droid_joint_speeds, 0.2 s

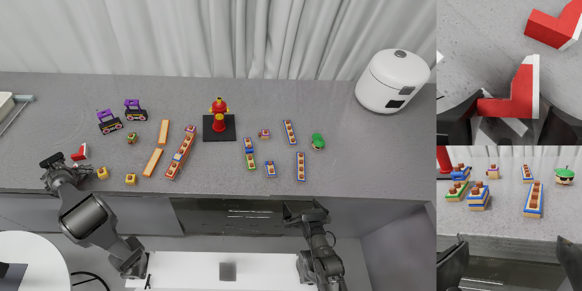R joints 8 -1 2 2 21 0, 175 -266 31, 94 14 -32, 15 -99 -2, 100. L joints 49 87 -54 -14 33 21, 259 551 15, 39 30 -87, 60 -80 -1, 53. Camera -145 11 870, 55 1 -83, 3 -100 0

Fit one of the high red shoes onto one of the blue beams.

[0.00, 0.00, 0.00, 0.00, 0.00, 0.00, 0.00, 0.02, -0.02, 0.01, -0.04, -0.01, 0.03, 0.87]
